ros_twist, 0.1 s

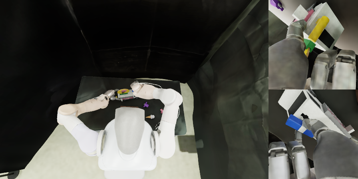R 508 -48 135, 4 -20 -98, -98 -22 0, 14, tips -41 -86 195, -41 -109 196, -22 -78 98, -3 -80 91, 16 -86 80. L 467 131 81, 9 -58 -81, 98 18 -2, 73, tips -54 57 198, -54 146 198, -25 79 97, -3 80 94, 15 86 83. Camera -11 -22 1219, 44 -1 -90, 1 -100 2

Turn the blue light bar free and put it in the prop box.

right_twist: {linear: {x: -0.166, y: -0.008, z: 0.057}, angular: {x: -0.17, y: 0.01, z: 1.00}}
right_gripper: {position: 0.000}
right_thumb: {thumb_x: 0.000, thumb_y: 0.000, thumb_z: 0.000}
right_index: {index_x: 0.000, index_y: 0.000, index_z: 0.000}
right_middle: {middle_x: 0.000, middle_y: 0.000, middle_z: 0.000}
right_ring: {ring_x: 0.000, ring_y: 0.000, ring_z: 0.000}
right_little: {little_x: 0.000, little_y: 0.000, little_z: 0.000}
left_twist: {linear: {x: 0.000, y: 0.000, z: 0.000}, angular: {x: 0.00, y: 0.00, z: 0.00}}
left_gripper: {position: 0.054}
left_thumb: {thumb_x: 0.000, thumb_y: 0.000, thumb_z: 0.000}
left_index: {index_x: 0.000, index_y: 0.000, index_z: 0.000}
left_middle: {middle_x: 0.000, middle_y: 0.000, middle_z: 0.000}
left_ring: {ring_x: 0.000, ring_y: 0.000, ring_z: 0.000}
left_little: {little_x: 0.000, little_y: 0.000, little_z: 0.000}
